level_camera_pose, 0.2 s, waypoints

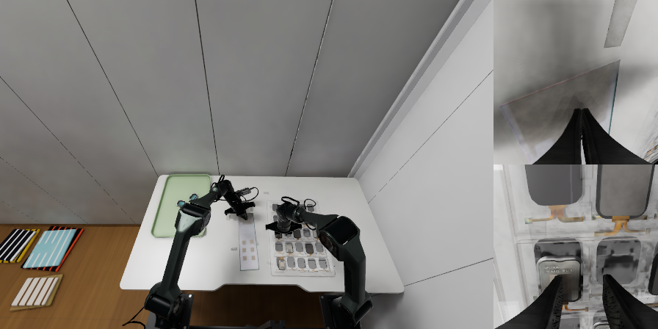R 185 952 383, 7 100 0, 100 -7 -1, 30. L 10 960 467, 46 85 -26, 88 -47 5, 0. Camera 977, 1 76 65, 100 -1 0
R546738346507600500600493499030 L502740367546585474588453505000

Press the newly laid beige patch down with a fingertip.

R546734345507600499600493498030 L501743366545585473589455505000
